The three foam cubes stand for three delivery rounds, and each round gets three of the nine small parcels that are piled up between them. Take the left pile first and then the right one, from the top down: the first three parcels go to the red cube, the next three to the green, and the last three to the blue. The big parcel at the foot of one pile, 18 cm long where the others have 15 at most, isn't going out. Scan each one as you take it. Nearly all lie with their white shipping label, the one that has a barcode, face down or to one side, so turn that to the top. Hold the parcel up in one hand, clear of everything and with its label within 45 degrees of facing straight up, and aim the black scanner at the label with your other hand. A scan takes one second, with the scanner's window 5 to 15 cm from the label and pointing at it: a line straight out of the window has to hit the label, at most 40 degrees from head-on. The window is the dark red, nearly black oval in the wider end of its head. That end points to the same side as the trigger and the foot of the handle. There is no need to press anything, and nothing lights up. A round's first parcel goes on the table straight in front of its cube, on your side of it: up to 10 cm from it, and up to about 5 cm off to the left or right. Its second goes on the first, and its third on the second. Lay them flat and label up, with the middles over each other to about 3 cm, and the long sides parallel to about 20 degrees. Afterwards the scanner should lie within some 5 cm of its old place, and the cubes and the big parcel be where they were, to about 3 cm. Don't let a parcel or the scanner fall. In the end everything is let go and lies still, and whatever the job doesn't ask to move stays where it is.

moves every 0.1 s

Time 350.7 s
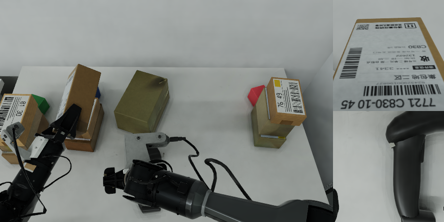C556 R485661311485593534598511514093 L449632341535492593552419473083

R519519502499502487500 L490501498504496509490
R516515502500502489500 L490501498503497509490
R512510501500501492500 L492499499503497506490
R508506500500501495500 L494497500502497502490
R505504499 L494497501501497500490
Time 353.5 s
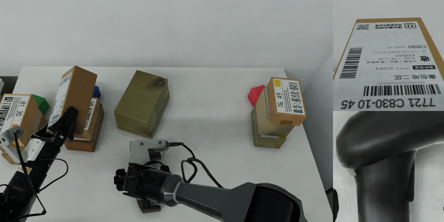C556 R489687321498594534600499509093 L446632340534492594561426472083

R498507507500501503500
R499502505
R499499504500501502460
R499498504500501502460
R499498504500501502460
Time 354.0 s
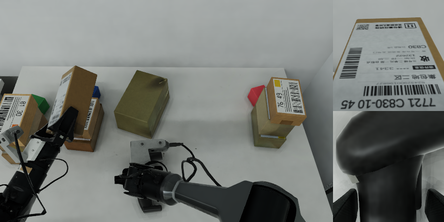C556 R489689321498594534600499508057 L446632340534492594561426472083

R499498504500501502460
R499498503500501501460
R499498502500501501460
R499498501500501501460
R498488501
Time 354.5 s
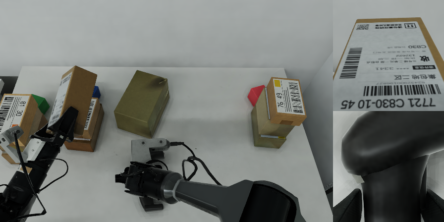C556 R489689322498594534600500508053 L446632340534492594561426472083

R497477500500500502490
R497464499
R497453499501499503490
R497457499501499503490
R494456498501501507490
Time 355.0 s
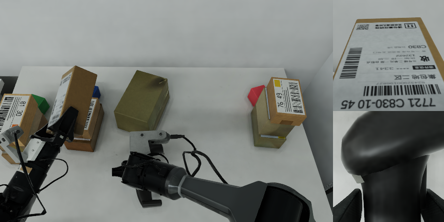C556 R488679322496594534600502507053 L446632340534492594561426472083

R490455497500502511490
R487450496500502514490
R490460497501501511490
R489460496501501512490 L498503500500499503490
R488456495500502514490 L497506499500498505490
